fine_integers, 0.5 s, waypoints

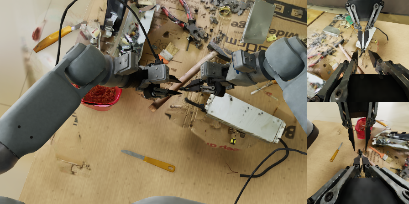R 437 31 174, -18 68 -71, 97 26 0, 7. L 430 56 188, 20 -74 -64, -96 -26 0, 31. Camera 104 49 1192, 26 6 -96, 23 -97 0
43730,3054,17379,-14959,-19430,-6132,731,42988,5598,18783,19562,-14954,9134,3109

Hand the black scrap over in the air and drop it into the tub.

43728,3042,17368,-14950,-19459,-6126,0,43147,4937,18266,19580,-14943,9145,2625
